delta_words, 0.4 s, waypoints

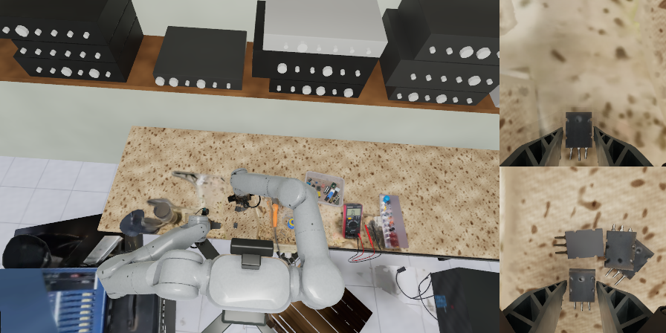R -5 1311 502, 0 100 0, -95 -1 -31, 22. L -169 1309 386, 3 94 35, 100 0 -7, 22. Camera 1324, 2 88 47, 100 -2 0

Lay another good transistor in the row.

R left 1 up 4 close 7 L up 4 near 2 tipnear 1 open 6
